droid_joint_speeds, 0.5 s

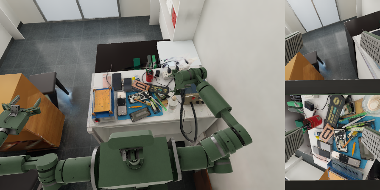R joints -77 -109 110 -107 29 -50 -83, 459 -255 292, 48 19 -86, -87 -1 -49, 85. L joints -138 1 58 -128 83 -99 159, 340 511 444, 94 1 -35, -10 -95 -29, 85. Camera -123 -32 1125, 53 -4 -85, -9 -100 -1

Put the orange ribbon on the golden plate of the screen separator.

[-0.63, -0.04, 0.21, 0.29, 0.12, 0.20, 0.79, 0.00, 0.00, 0.00, 0.00, 0.00, 0.00, 0.00, 0.00, 0.00]
